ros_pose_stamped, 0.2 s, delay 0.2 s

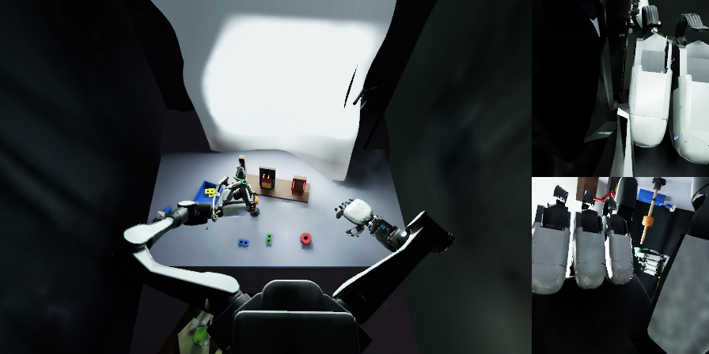R 347 -244 107, -23 65 -73, -82 -53 -22, 54, tips 42 116 75, 45 36 81, 22 79 11, 36 77 -2, 48 77 -19. L 419 162 257, 88 -24 -40, -26 -97 1, 15, tips 21 -92 79, 21 -50 80, 16 -73 18, 32 -72 8, 49 -71 -4. Camera -127 50 1248, 51 3 -86, 6 -100 0
right_pose: {position: {x: 0.3472, y: -0.2442, z: 0.1070}, orientation: {x: -0.835, y: 0.408, z: 0.264, w: 0.259}}
right_gripper: {position: 0.0543}
right_thumb: {thumb_x: 0.0416, thumb_y: 0.1163, thumb_z: 0.0745}
right_index: {index_x: 0.0453, index_y: 0.0360, index_z: 0.0812}
right_middle: {middle_x: 0.0225, middle_y: 0.0787, middle_z: 0.0109}
right_ring: {ring_x: 0.0357, ring_y: 0.0775, ring_z: -0.0024}
right_little: {little_x: 0.0475, little_y: 0.0765, little_z: -0.0190}
left_pose: {position: {x: 0.4185, y: 0.1618, z: 0.2574}, orientation: {x: 0.830, y: -0.106, z: 0.542, w: 0.075}}
left_gripper: {position: 0.0149}
left_thumb: {thumb_x: 0.0207, thumb_y: -0.0923, thumb_z: 0.0788}
left_index: {index_x: 0.0210, index_y: -0.0504, index_z: 0.0800}
left_middle: {middle_x: 0.0156, middle_y: -0.0731, middle_z: 0.0179}
left_ring: {ring_x: 0.0320, ring_y: -0.0722, ring_z: 0.0076}
left_little: {little_x: 0.0487, little_y: -0.0713, little_z: -0.0036}

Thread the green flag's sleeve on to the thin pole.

right_pose: {position: {x: 0.3470, y: -0.2443, z: 0.1071}, orientation: {x: -0.835, y: 0.408, z: 0.264, w: 0.258}}
right_gripper: {position: 0.0600}
right_thumb: {thumb_x: 0.0416, thumb_y: 0.1161, thumb_z: 0.0745}
left_pose: {position: {x: 0.4151, y: 0.1458, z: 0.2553}, orientation: {x: 0.815, y: -0.134, z: 0.557, w: 0.091}}
left_gripper: {position: 0.0000}
left_thumb: {thumb_x: 0.0207, thumb_y: -0.0924, thumb_z: 0.0788}
left_index: {index_x: 0.0210, index_y: -0.0501, index_z: 0.0801}
